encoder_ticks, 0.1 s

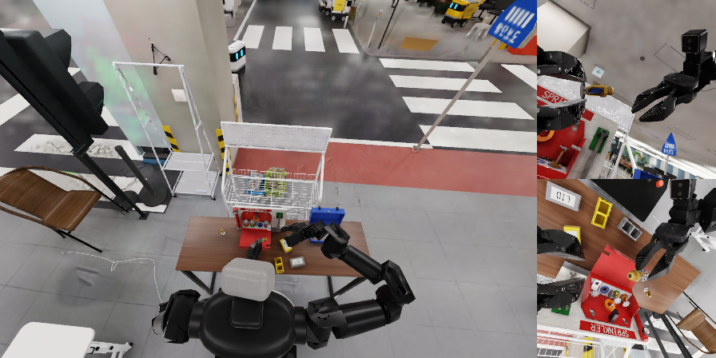R joints -65 -76 65 -134 -15 19 58, 403 -129 317, 22 53 -82, 78 41 47, 28. L joints 2 36 -65 -114 -53 30 52, 366 5 285, 79 -35 50, 30 -50 -82, 27. Camera -45 -56 1357, 62 2 -79, 5 -100 1
1306,1189,2792,525,1880,2263,2709,28,2075,2452,1307,747,1445,2387,2640,27

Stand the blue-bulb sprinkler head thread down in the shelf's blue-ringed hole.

1313,1180,2795,523,1877,2263,2705,29,2080,2508,1276,672,1319,2513,2471,0
